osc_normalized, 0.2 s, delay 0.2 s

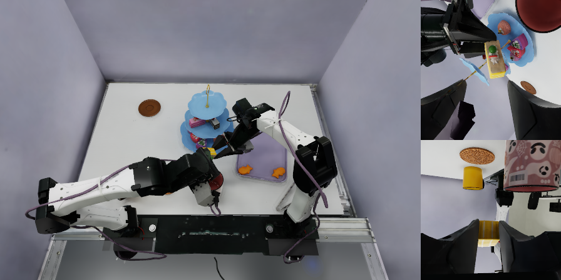R 235 -10 174, -29 65 -70, -90 -44 -4, 28. L 177 36 251, 53 -51 -68, -28 65 -71, 63. Camera -165 19 933, 52 -1 -86, 0 -100 2

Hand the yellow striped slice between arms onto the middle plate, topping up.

[0.000, 0.000, 0.000, 0.000, 0.000, 0.000, 1.00, 0.001, -0.002, 0.000, 0.000, 0.000, 0.000, -0.36]
